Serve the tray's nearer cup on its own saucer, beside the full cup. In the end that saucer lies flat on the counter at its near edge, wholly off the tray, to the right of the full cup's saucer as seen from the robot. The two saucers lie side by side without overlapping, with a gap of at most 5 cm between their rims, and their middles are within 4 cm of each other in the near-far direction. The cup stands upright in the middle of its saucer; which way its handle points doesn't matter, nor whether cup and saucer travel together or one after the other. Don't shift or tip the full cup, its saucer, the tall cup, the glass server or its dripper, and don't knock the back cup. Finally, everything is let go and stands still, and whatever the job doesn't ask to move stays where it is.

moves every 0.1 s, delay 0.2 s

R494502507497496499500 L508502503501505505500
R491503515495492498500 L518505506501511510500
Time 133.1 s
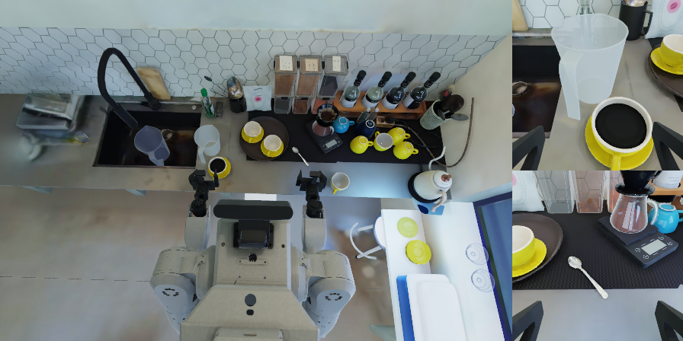C571 R563811355505538592600501494089e551800199 L436811357501538592600501498089e436798199

R483502528492485496493 L526508509501517515488
R491498523495490496493 L520506508501513513489
R490498527494488495500 L521504510502514515494
R493500517495492497500 L519504507501512511500
R487504524492487496495 L525507509501516513492
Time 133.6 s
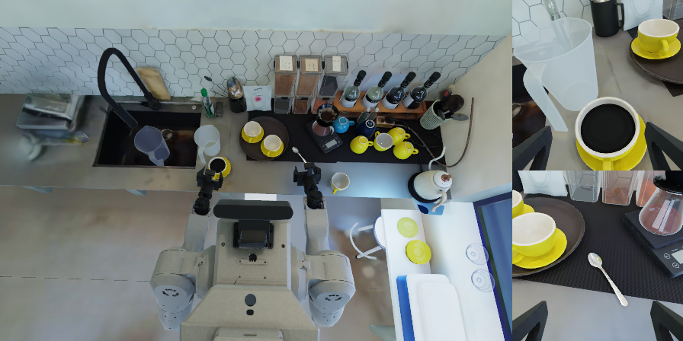C571 R556813364491548587599499511082e561803210 L445813360512537592595522479078e422798203

R495501519496492497495 L517505508502512511492
R489500527494487496500e536502545 L519505511502515516500
R493500519495492497500 L518504507501512512500
R487503525492487496495e536498548 L527506510502517516492
R483502534490483495495 L531508513503521520492
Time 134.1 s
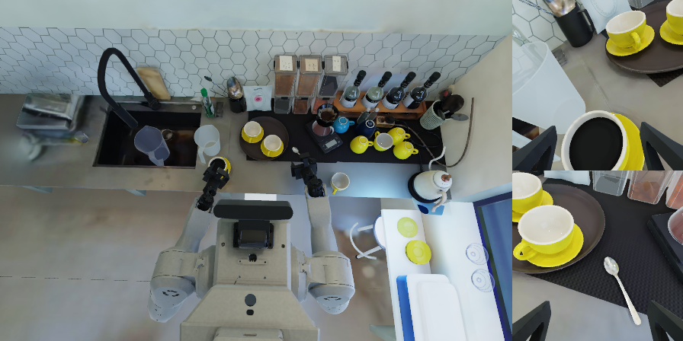C571 R548816372476558578595498531077e573804224 L457816364526539588579543457070e408797213

R489499528493487496500e535493553 L520506512502515516500
R491498535492486494495e537488564 L517501514503514514492
R495498524495490496495 L511502510503510511492
R491501529492487495500e528484557 L524507507501515513500
R495499521495491496500 L516504508501511511500
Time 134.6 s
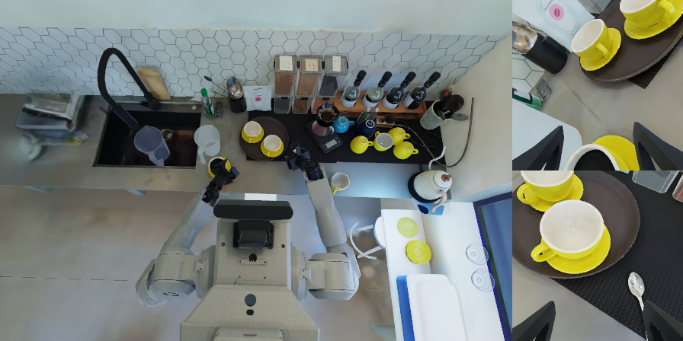C571 R541818383464568564586498550066e586802245 L469819368538544581551563441053e395796229

R489501528492487496495e528478559 L517504511502513514492
R496498523495492497495 L515503509502511512492
R493499532492488495500e529468564 L519503512503514513495
R497497525495491496500e523474548 L516503509502512511500
R491499532492486495495e518466565 L517505511502513514492
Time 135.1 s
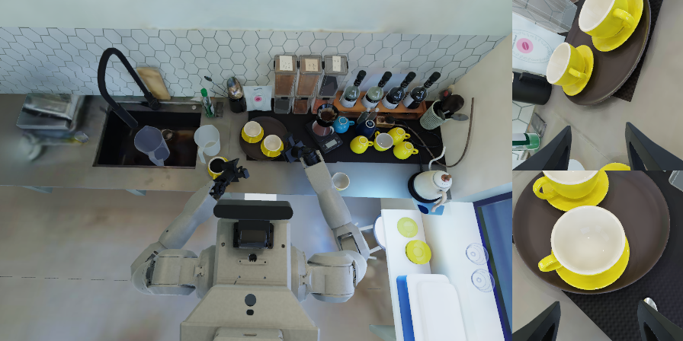C571 R533820390456575549576502565061e595795264 L478822371546551573523572435045e389794244

R498496528494491496495e511474549 L517503509502512512492
R491496535492486495500e505465564 L520502512503514513500
R494495528495490496500e504473548 L517502510502512511500
R489497535492486495495e496464563 L518503512502513513492
R494495529495490496495e497471548 L517503509502512512492
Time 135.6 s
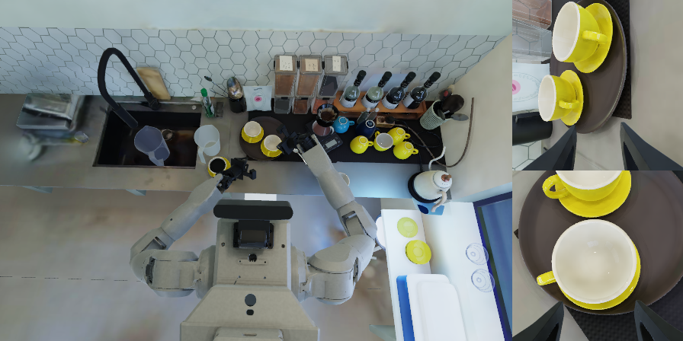C571 R527823398452582531563508577056e600785284 L488825374549559564491576436037e388792259

R489496537492486496500e486462562 L521502512503514513500
R493494531495490497500e488471547 L518502509502512511500
R491493531495490497500e483471547 L517502511502511511500
R488493530495489497500e478471545 L520502509502512511500
R493492522497494498500e484481530 L514502506501507507500
